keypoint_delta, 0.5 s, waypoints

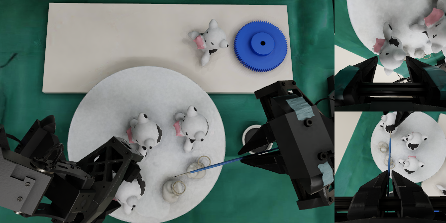R 124 432 23, -61 77 -20, -30 1 95, 3. L -58 532 -25, 37 93 -5, 59 -19 78, 49. Camera 677, 3 98 20, 100 -3 0

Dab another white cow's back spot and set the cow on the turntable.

R504503501501502504504502496 L500509500469510471518494536
